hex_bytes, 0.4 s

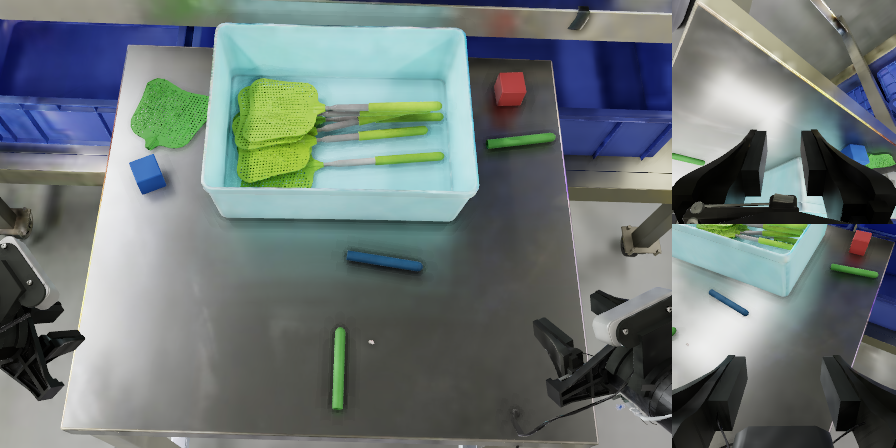R 265 695 215, -35 63 70, 90 2 43, 55. L -272 764 218, 36 88 31, -64 -1 77, 28. Camera 842, 3 91 41, 100 -3 0

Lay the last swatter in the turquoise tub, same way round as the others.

done
